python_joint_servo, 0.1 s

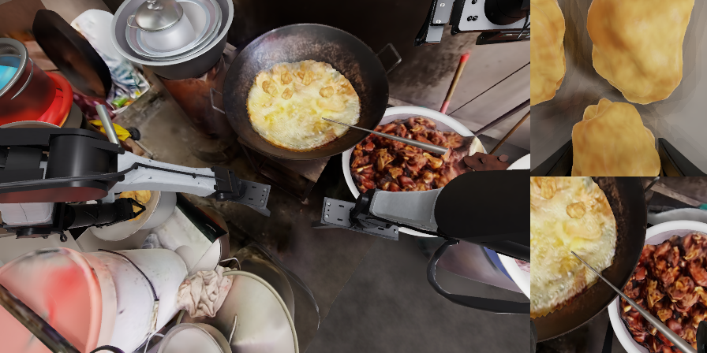R joints -7 79 97 -78 -7 -12, 304 -209 542, 50 6 -87, 11 -99 0, 98. L joints 118 118 81 -55 10 90, -147 527 255, 18 5 -98, 48 -88 4, 49. Camera -84 4 798, 26 19 -95, 24 -96 -12
right.servo_j([-0.125, 1.378, 1.685, -1.365, -0.119, -0.205])
right.gripper.move(0.098)
left.servo_j([2.066, 2.056, 1.408, -0.964, 0.177, 1.563])
left.gripper.move(0.049)

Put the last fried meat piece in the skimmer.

left.servo_j([2.069, 2.084, 1.428, -0.931, 0.166, 1.575])
left.gripper.move(0.046)
